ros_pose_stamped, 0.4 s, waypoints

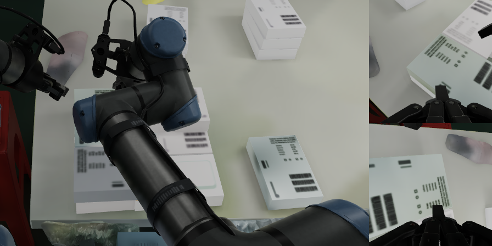R 902 -28 169, 53 25 -81, 85 -15 51, 0. L 893 97 161, 46 -50 -73, -74 -68 0, 1. Camera 6 0 924, 71 -15 -69, -11 -99 11
right_pose: {position: {x: 0.9024, y: -0.0277, z: 0.1691}, orientation: {x: 0.701, y: 0.644, z: 0.293, w: 0.092}}
right_gripper: {position: 0.0000}
left_pose: {position: {x: 0.8930, y: 0.0972, z: 0.1608}, orientation: {x: 0.852, y: -0.374, z: 0.334, w: 0.149}}
left_gripper: {position: 0.0006}

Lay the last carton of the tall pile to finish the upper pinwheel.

right_pose: {position: {x: 0.9006, y: -0.1661, z: 0.1275}, orientation: {x: 0.728, y: 0.637, z: 0.252, w: 0.033}}
left_pose: {position: {x: 0.8929, y: 0.0972, z: 0.1606}, orientation: {x: 0.852, y: -0.374, z: 0.334, w: 0.148}}
left_gripper: {position: 0.0002}
